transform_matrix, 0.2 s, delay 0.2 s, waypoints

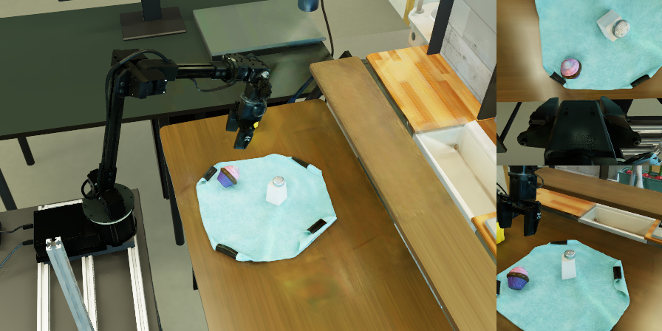R 279 105 157, -31 -6 -95, 4 -100 5, 56. Camera 76 -806 1030, 17 68 -72, 97 -24 0
matrix: 0.950 0.039 -0.310 0.279 0.020 -0.998 -0.064 0.105 -0.312 0.055 -0.949 0.157; gripper: 0.056

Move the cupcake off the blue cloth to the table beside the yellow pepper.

matrix: 0.832 0.256 -0.492 0.270 0.203 -0.966 -0.159 0.113 -0.516 0.032 -0.856 0.122
